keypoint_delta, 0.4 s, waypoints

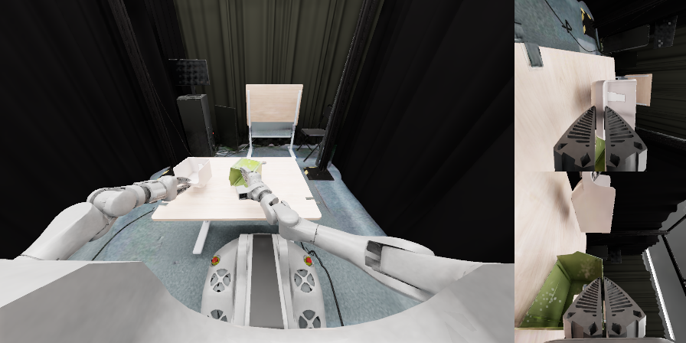R -80 422 666, -46 0 89, 0 -100 0, 4. L -348 453 585, 16 48 86, 10 -88 46, 20. Base. Camera 554, 0 55 84, 100 0 0

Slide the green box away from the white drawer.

R530499512482496490482505490 L498518485492518493497483511 B500500500
